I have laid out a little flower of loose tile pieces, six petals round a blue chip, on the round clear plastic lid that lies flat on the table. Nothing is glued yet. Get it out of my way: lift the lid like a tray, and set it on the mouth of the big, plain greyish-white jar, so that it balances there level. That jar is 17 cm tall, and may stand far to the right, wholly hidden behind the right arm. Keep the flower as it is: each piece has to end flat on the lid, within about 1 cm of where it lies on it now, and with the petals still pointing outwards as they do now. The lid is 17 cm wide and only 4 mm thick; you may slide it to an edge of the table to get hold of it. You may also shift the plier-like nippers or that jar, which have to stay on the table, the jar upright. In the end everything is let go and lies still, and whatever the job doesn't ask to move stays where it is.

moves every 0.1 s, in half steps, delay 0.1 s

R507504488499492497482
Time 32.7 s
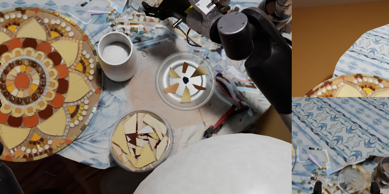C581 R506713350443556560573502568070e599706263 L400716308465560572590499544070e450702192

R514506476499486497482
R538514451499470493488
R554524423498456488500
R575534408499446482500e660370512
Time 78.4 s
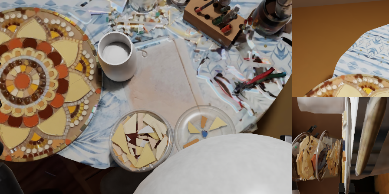C581 R551757252412500547500600500005e628681230 L400716308465560572590499544069e450702192

hold
hold
hold
R499500502500500500505
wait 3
R502490501
R504482502
R507466503
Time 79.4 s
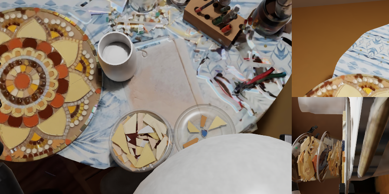C581 R551756253412499547499600500004e629680231 L400716308465560572590499544069e450702192

R508456506
R512438514
R513424521e540430503
R513412527e540418508
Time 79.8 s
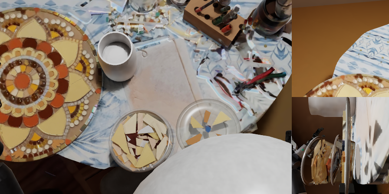C581 R552748255412499547499600500004e634673232 L400716308465560572590499544069e450702192

R513406531
R498408540500494500500
R484414545500490500500
R467422553500486500500
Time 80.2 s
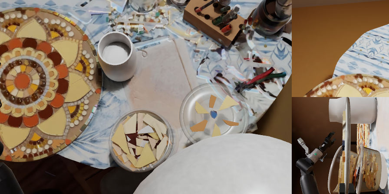C581 R552727264411499545499600500004e643656239 L400716308465560572590499544069e450702192

R455430557500484500500
R445438560500482500500
R439444559500484500500
R431454558502486501500
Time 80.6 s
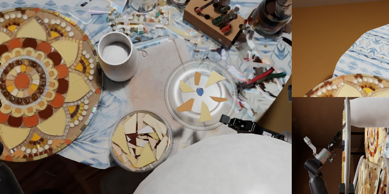C581 R542714277407500536500600499004e646648254 L400716308465560572590499544069e450702192

R423464555502488501500
R415476554503492503500
R409482553503496503500e487568505
R405490552e480586492
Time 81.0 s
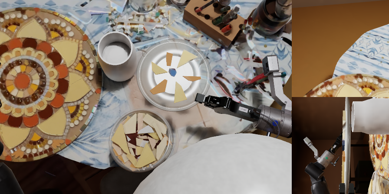C581 R529709287404501530501600499004e645650263 L400716308465560572590499544069e450702192

R404490554
R405494552
R405494552
R417494544
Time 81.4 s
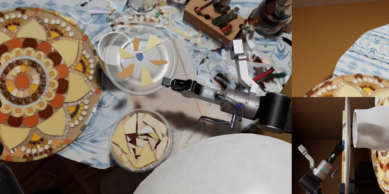C581 R507710297404502529501600499004e639670262 L400716308465560572590499544069e450702192

R430492538
R453494526
R469494517
R486498507e486518492
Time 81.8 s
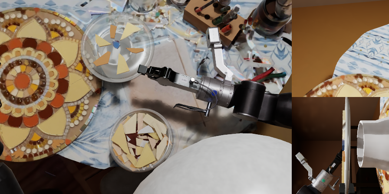C581 R495710304404500529500600500004e631683263 L400716308465560572590499544069e450702192

R495500502e494508489
hold
hold
hold
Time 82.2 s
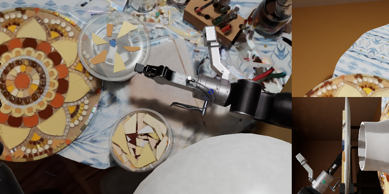C581 R494709304404499529499600500004e629685262 L400716308465560572590499544069e450702192

hold
R502508501
R501512503
R501520503
R501522503
R499520502
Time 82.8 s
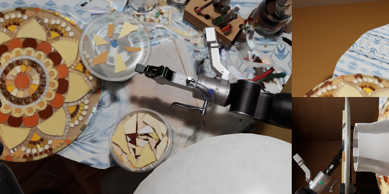C581 R494713305404500529500600500004e629685262 L400716308465560572590499544069e450702192

R499514502
R498508499
R498506499
R498502499500500500518
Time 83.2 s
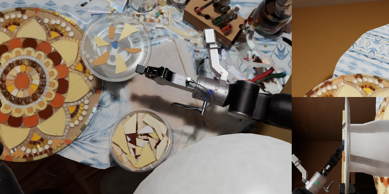C581 R494716305404500529500600500004e628686262 L400716308465560572590499544069e450702192

R500500500500500500518
R500500500500500500514
hold
hold
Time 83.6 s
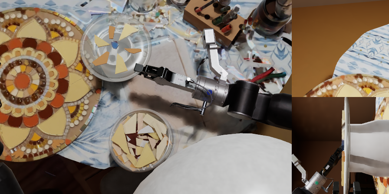C581 R494716305404500529500600500021e628687262 L400716308465560572590499544069e450702192

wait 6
R508498497
R518498494
R541502489
R559504483
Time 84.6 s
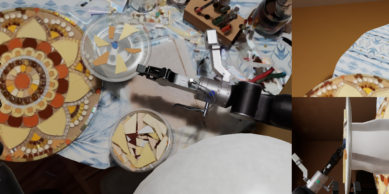C581 R497715304404499529499600500021e630684261 L400716308465560572590499544069e450702192

R567508478
R567508478
R551508482
R533506488
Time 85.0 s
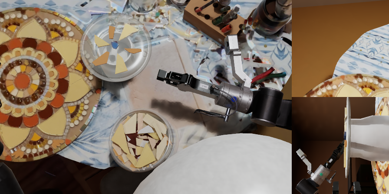C581 R509715301404499529499600500021e636675261 L400716308465560572590499544069e450702192

R515502495
R505502498
hold
hold
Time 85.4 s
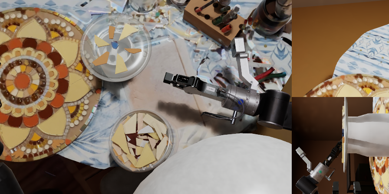C581 R512716299404500529500600500021e638671261 L400716308465560572590499544069e450702192

hold
hold
hold
hold
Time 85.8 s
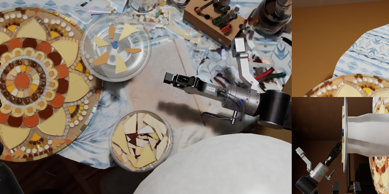C581 R512716299404500529500600500021e638671261 L400716308465560572590499544069e450702192

hold
hold
hold
hold
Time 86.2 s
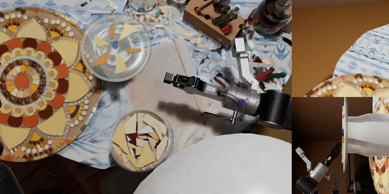C581 R512716299404500529500600500021e638671261 L400716308465560572590499544069e450702192

hold
hold
hold
hold
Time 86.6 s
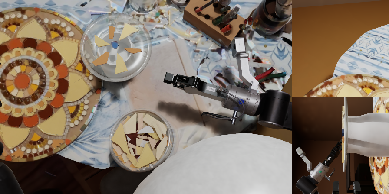C581 R512716299404500529500600500021e638671261 L400716308465560572590499544069e450702192

done
